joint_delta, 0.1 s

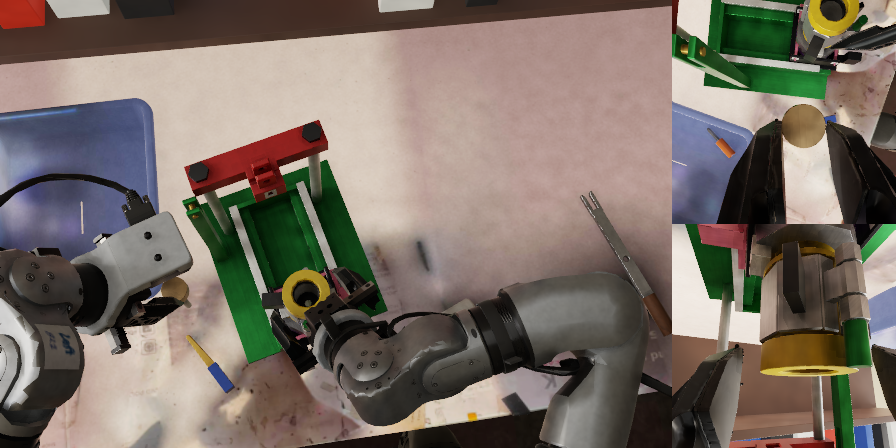R joints -99 -42 75 -38 -42 -7 75, 251 37 125, 60 33 -73, -49 87 0, 71. L joints -148 88 -105 -9 -52 62 -80, 249 162 225, 16 -45 -88, -93 -38 3, 23. Camera 107 22 899, 27 -3 -96, -9 -100 0

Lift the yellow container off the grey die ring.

R486501515499494514492501 L500500500500500500500477
